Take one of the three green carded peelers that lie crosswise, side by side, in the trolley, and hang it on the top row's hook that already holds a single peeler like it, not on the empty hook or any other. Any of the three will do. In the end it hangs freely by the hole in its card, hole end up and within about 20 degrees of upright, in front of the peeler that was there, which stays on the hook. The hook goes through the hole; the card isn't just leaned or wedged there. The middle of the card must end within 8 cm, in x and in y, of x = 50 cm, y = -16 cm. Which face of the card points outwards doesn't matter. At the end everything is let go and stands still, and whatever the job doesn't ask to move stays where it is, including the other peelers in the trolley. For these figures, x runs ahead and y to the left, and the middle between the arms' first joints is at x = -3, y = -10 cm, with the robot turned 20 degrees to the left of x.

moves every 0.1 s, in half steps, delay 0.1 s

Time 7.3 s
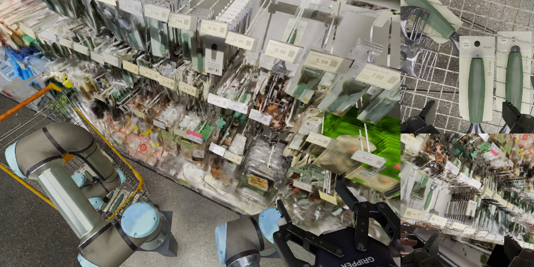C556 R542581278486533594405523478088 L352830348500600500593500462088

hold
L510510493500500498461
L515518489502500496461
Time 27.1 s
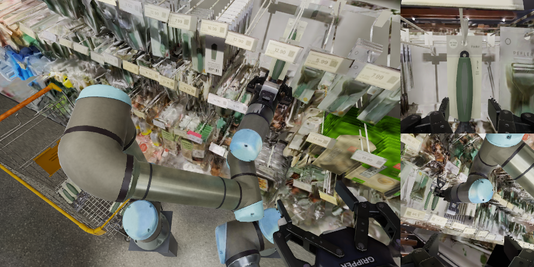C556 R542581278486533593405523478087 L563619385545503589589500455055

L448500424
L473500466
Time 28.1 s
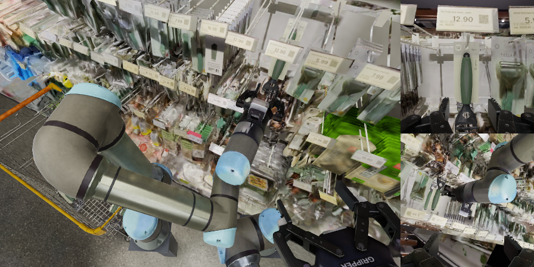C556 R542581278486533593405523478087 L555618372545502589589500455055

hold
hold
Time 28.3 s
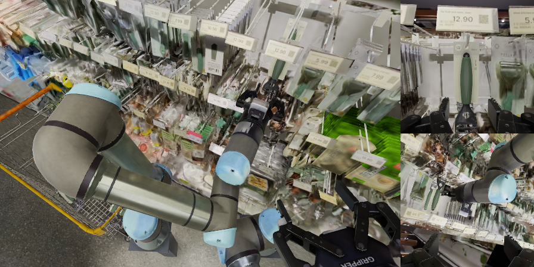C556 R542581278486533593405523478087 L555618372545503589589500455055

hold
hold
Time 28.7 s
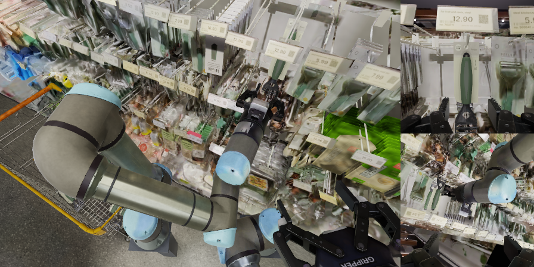C556 R542581278486533593405523478087 L555618372545503589589500455055

done
